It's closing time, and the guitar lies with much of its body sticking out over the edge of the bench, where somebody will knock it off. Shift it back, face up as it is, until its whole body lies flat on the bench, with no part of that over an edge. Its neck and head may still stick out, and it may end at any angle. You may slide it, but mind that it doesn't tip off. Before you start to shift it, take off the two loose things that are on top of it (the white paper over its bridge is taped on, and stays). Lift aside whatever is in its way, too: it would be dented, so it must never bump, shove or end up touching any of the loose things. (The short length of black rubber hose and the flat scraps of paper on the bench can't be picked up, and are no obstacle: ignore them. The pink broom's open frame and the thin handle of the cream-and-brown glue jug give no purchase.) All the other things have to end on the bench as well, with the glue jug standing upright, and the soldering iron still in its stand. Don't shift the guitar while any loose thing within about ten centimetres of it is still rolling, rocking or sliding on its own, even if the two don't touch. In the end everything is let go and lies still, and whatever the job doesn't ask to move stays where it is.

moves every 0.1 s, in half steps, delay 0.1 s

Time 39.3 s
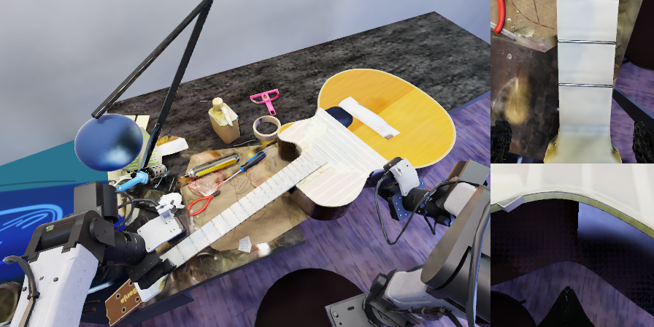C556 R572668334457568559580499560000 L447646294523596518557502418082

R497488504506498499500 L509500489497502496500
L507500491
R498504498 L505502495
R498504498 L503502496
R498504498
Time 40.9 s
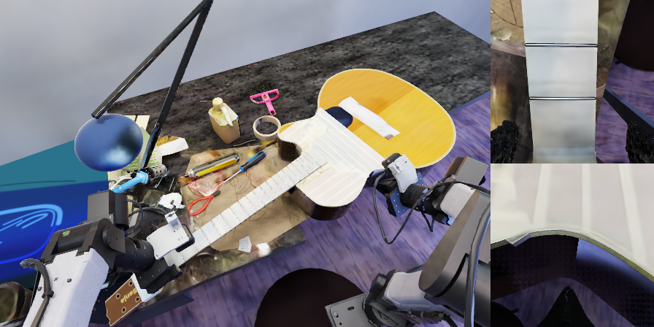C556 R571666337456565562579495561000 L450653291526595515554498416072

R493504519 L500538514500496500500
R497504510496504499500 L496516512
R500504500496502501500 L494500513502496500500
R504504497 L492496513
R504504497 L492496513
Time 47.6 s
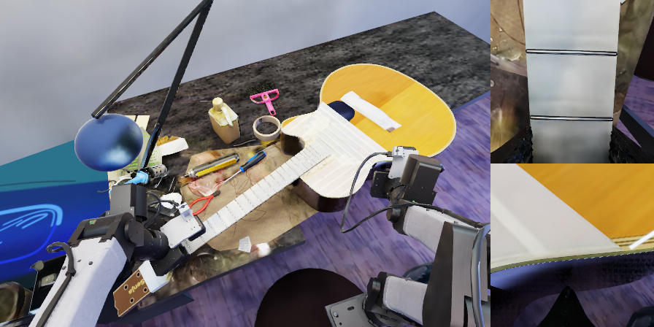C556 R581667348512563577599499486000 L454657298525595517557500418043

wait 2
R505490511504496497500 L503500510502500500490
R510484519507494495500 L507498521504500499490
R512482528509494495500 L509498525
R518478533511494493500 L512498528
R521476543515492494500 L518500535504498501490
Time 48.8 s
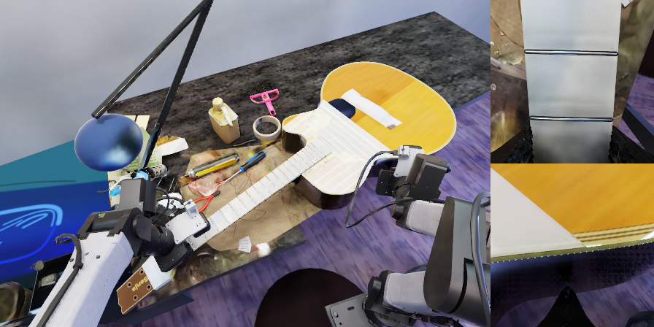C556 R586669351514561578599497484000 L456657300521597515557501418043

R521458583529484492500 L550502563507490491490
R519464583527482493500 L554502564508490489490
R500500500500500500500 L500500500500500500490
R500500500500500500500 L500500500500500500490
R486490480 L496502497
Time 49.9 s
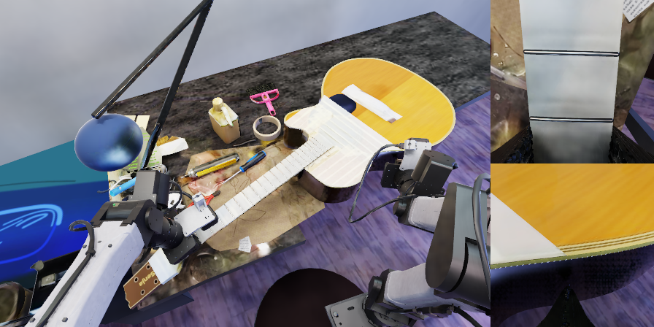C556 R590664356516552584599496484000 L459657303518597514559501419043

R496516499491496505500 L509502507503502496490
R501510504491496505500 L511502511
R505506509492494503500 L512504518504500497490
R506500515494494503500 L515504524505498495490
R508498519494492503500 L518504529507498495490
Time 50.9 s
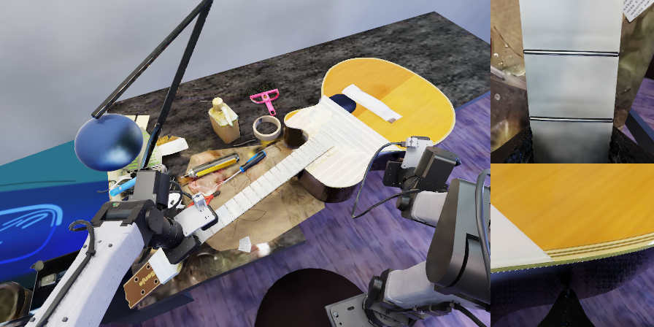C556 R591666356515556581599496485000 L459657303518597514559501419043

R507490539504486501500 L538502549509496489490
R508488543506484499500 L542502552510496487490
R508484547508484499500 L543502556510496487490
R510482550508484499500 L547502559510496485490
R509480552510484497500 L549502559510494485490
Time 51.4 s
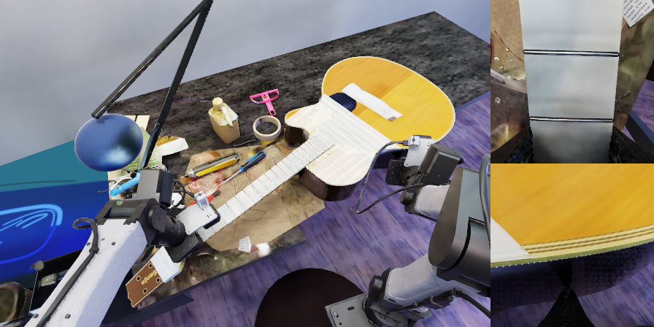C556 R593668358513558580599497486000 L460657304517597514559501419043

R509478554510484497500 L552502561510494485490
R511478556510484497500 L554502562510494485490
R511478558510484497500 L556502564510494483490
R511478558510484497500 L558502564512494483490
R508478560510484497500 L558502566512494483490
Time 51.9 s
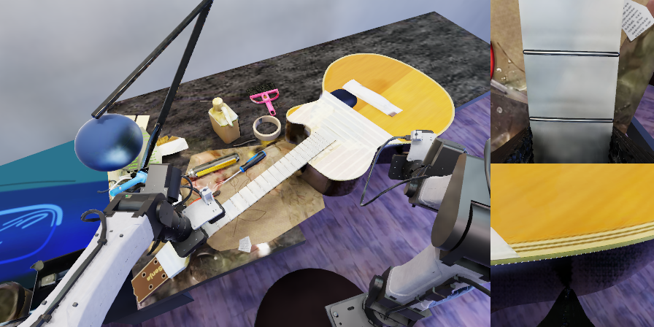C556 R596668363511559580599497489000 L463657306517597514560501420043

R508478562510484497500 L560502566512494483490
R506480563510484497500 L560504566510494485490
R506480563510482499500 L562504567510492485490
R504480565510482499500 L562504569510492483490
R502482565508480499500 L564504567512492483490
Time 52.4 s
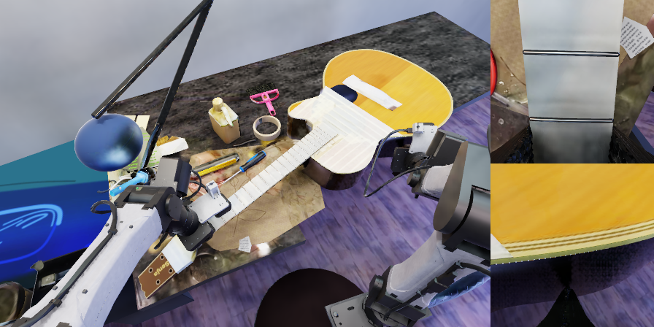C556 R599668369509558581600497491000 L466657309517598514562501421043

R499482566508480499500 L564504567512492483490
R497484568508480499500 L564504567512492483490
R495484570508480499500 L563504571512492483490
R493486570508478499500 L563504571512492483490
R491486571508478499500 L564504569512492483490
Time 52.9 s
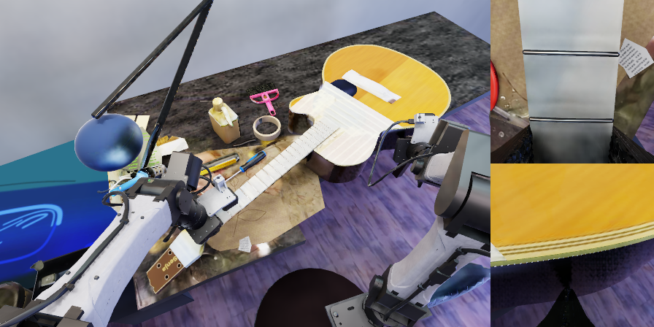C556 R602668376507558581600497494000 L470657313517598514564501423043

R487488571508476501500 L562504567512490483490
R485490571508476501500 L560506566512490485490
R482490572508476501500 L560506566512490485490
R478488574508476501500 L558506566512490485490
R476488574508476501500 L556506564510490485490
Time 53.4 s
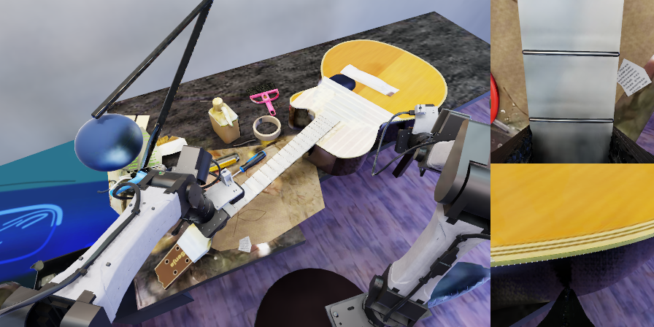C556 R604668383504559581600498497000 L474657316516598515566500425043

R474488575510476499500 L556506562510490485490
R472488575510474499500 L554508562510490485490
R470488575510474499500 L553508557510490487490
R468488574510474501500 L553508557510490487490
R464488574510474501500 L551508555510490487490
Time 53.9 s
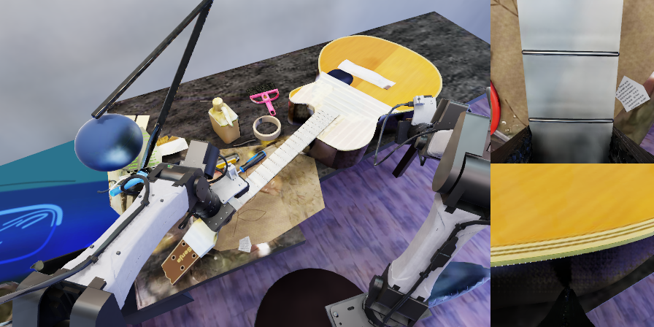C556 R605668391501559581600498501000 L476657319516598515569500427043

R462488572510474501500 L549508555510490487490
R462490562510474499500 L546508550510492487490
R460488559510476499500 L544508548510492487490
R460486557510476499500 L542508548510492487490
R460486557510476499500 L542508548509492489490
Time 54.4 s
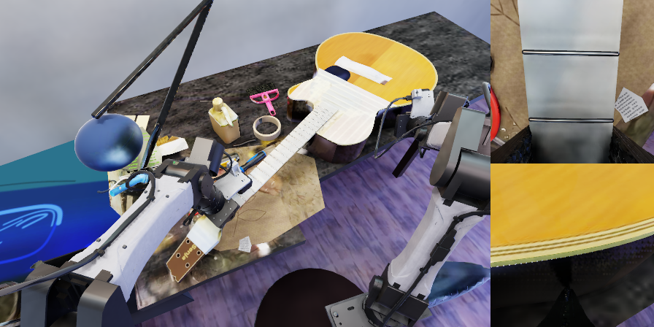C556 R606668397498559581600498504000 L478657321516597516570500429043

R462484558512478500500 L542506548510494487490
R464480556514480500500 L540506546510494487490
R465480552514480500500 L539506543510494487490
R467476550514482500500 L539504541510496487490
R469474550514482500500 L537502541510496487490
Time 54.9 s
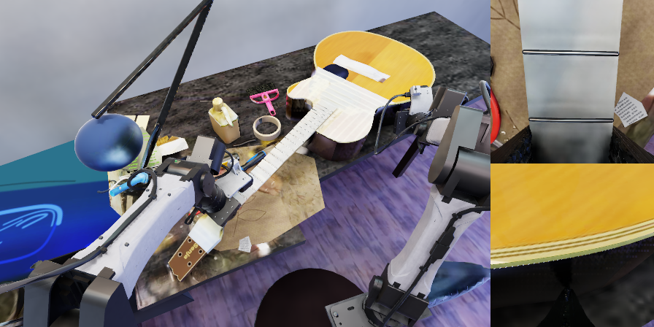C556 R605668399497560580600498505000 L479657322517597516571499430043

R469474548514482500500 L537502541510496487490
R470476546514482500500 L535504537509496489490
R470476544514482500500 L536504535509496489490
R470476544516482498500 L534504535509496489490
R470476542516482498500 L534504535509496489490
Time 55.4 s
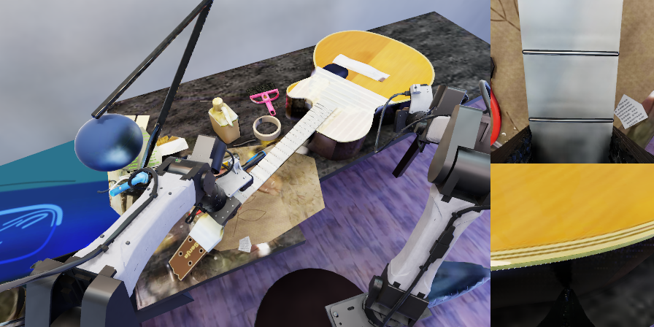C556 R605668400496560580600498506000 L479657323517597516572499430043

R468478542514482500500 L534504535509496489490
R469478536514484500500 L530502532510498487490
R470482526512486500500 L524502529509500489490
R476486515508488501500 L519502525509500489490
R481490510506490501500 L517502522507502491490
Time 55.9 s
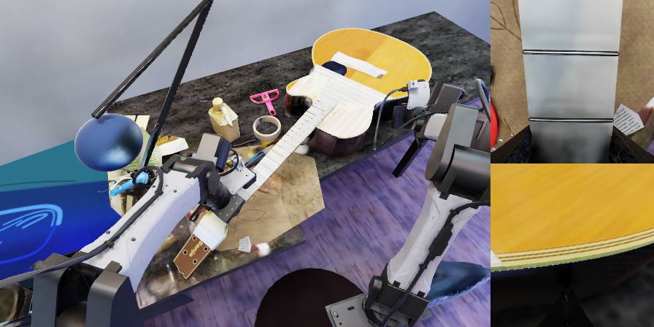C556 R604666404494557582600497509000 L481657324517597517573499432043

R483492510506490501500 L515502522507502491490
R483492508506492501500 L515502522507502491490
R485494506504494501500 L515502520507502491490
R489496505 L514502520507502491490
R492498503 L514502520507502491490
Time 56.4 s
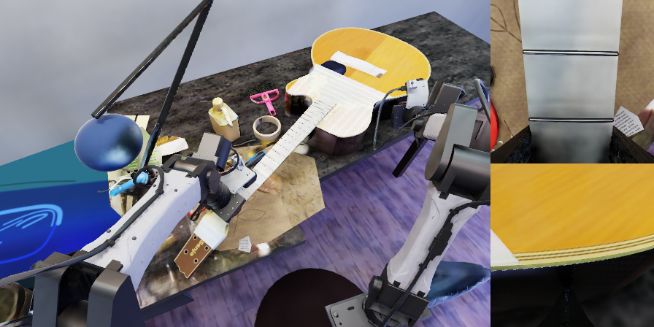C556 R603665405492555583599497512000 L482657325517597517574499432043

R496500501 L512502518507504493490
L512502516507504493490
R502502498 L512502516507504493490
R503504496 L510502515507504493490
R504504497 L510502515507504493490
R504504497 L510502515507504493490
R504504497 L510502515507504493490
R503504496 L510502515507504493490
R503504496 L510502515507504493490
R503504496 L510502515507504493490
R503504496 L510502515507504493490
R503504496 L510502515507504493540
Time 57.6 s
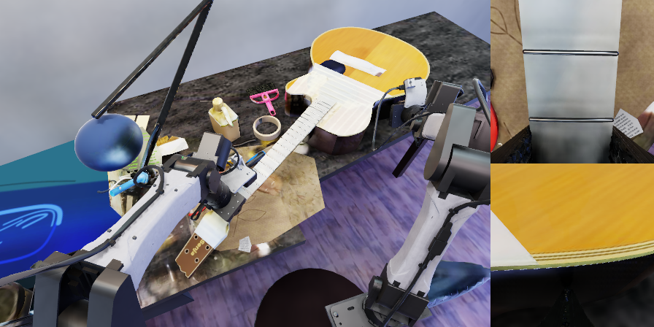C556 R601664406490553584599497514000 L482657325518597518574499433043

R503504496 L510502515507504493540
R503504496 L508502513505502495534
R503504496 L485500494498490502500
R503504496 L476500485493486505500
R503504496 L474502482491484507500
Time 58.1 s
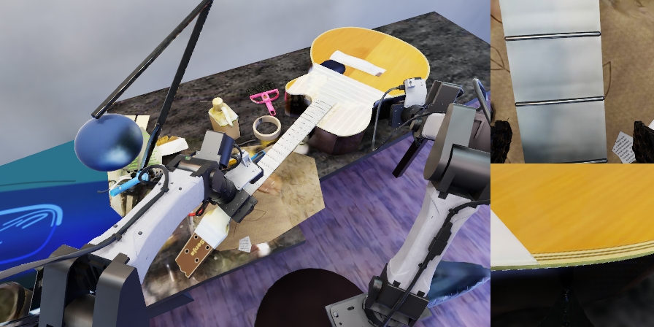C556 R601664406490553584599497514000 L487657329526594522568499426082

R503504496 L478498485493486507500
R506496469496496501514 L471464458487488508500
R508490439496492501507 L464430435482492512500
R517472399491492505523 L466388423489492511500
R534456365489496507517 L471356428499492508500
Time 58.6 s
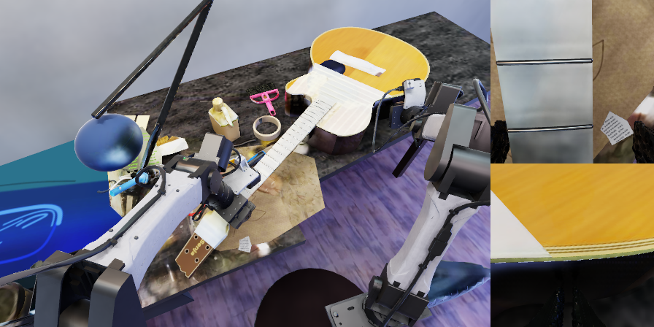C556 R599664403487554583598497518011 L484655323522596515571495430082

R560420367491502505540 L481378427503494504500
R573404376494508503533 L488416420501496504500
R558420397492508503540 L499456431499500504500
R538442410487508504525 L505478448
R531466430487508504522 L503490478502500502500
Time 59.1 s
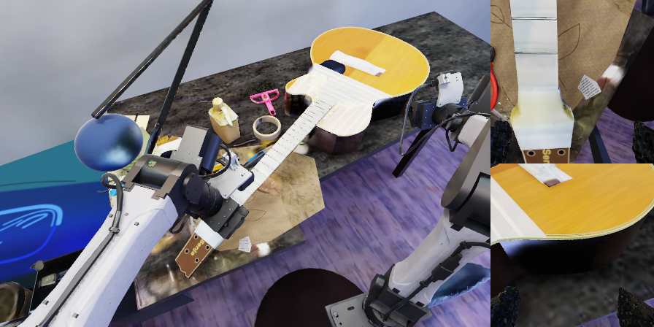C556 R607644388487550586598495518072 L483636312522596519573497431082

R536474444490510503511 L501494504504502503500
R534494458492510503506 L499494508
R529512465491510505500 L499492508
R524516469489510505500 L499492508
R524516469489510505500 L499492508
